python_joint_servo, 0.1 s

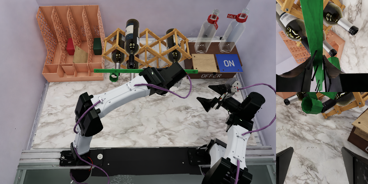R joints -34 43 21 8 -76 -14, 248 -271 189, 72 69 -6, 69 -72 1, 85. L joints -63 111 111 -59 -47 41, 328 -2 245, 80 6 -59, -59 2 -81, 16. Camera -170 42 941, 49 -1 -87, -1 -100 0
right.servo_j([-0.595, 0.758, 0.372, 0.142, -1.327, -0.247])
right.gripper.move(0.085)
left.servo_j([-1.097, 1.945, 1.932, -1.037, -0.818, 0.720])
left.gripper.move(0.016)

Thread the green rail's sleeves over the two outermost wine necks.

right.servo_j([-0.604, 0.752, 0.388, 0.099, -1.347, -0.269])
right.gripper.move(0.086)
left.servo_j([-1.086, 1.957, 1.949, -1.010, -0.796, 0.722])
left.gripper.move(0.000)
